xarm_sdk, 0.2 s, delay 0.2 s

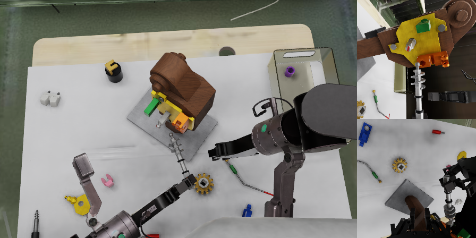R 288 -26 219, 3 44 -90, -13 89 44, 17. L 241 42 196, 58 -78 -23, -1 -29 96, 13. Camera 112 64 964, 32 -1 -95, -3 -100 0
right.set_servo_cartesian([287.6, -26.4, 218.7, 154.1, 4.7, -174.0])
right.set_gripper_position(207)
left.set_servo_cartesian([241.1, 41.8, 195.5, 103.6, -10.2, 34.2])
left.set_gripper_position(154)

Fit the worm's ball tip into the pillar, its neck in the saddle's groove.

right.set_servo_cartesian([294.8, -68.6, 215.1, 161.4, 4.7, -183.2])
right.set_gripper_position(217)
left.set_servo_cartesian([256.0, 47.3, 205.7, 88.9, -5.3, 41.2])
left.set_gripper_position(0)
